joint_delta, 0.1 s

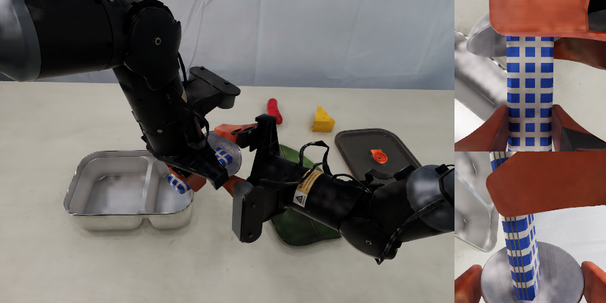R joints 34 104 -30 -19 -59 -69, 320 -7 152, 63 75 -20, 28 2 96, 78. L joints -43 99 -79 -2 64 6, 277 43 159, 13 -14 -98, -72 -70 0, 33. Camera -7 -6 485, 71 -1 -70, 1 -100 2

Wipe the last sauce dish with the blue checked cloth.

R500500500500500500488 L500497532497461504487
